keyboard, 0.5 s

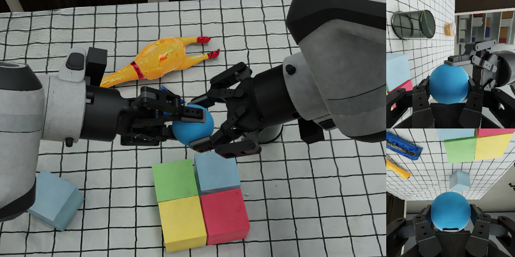R 9 615 323, -82 57 -4, 4 0 -100, 56. L -7 618 324, 94 34 5, 34 -94 2, 49. Camera 839, 0 89 46, 100 0 0

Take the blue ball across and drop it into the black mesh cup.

R> d32 r20 w6 l4 z29 L> x40
